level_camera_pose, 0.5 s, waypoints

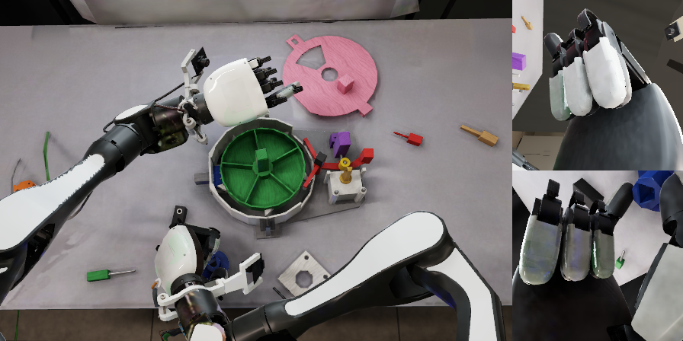R -106 824 117, 8 100 4, 55 -1 -83, 24, tips 32 94 72, 37 47 77, 25 72 2, 41 69 -11, 56 66 -23. L 4 720 394, 64 77 6, 77 -64 7, 75, tips 24 -124 76, 30 -27 86, 11 -76 7, 25 -76 -5, 41 -76 -18. Camera 856, -3 94 33, 100 3 0
R473706279508600504555499417024t500500500i500500500m500500500r500500500l500500500 L501680348564577506577436507075t500500500i500500500m500500500r500500500l500500500

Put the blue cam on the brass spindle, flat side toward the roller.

R497676295508600504537500407000 L501680348564577506577436507080
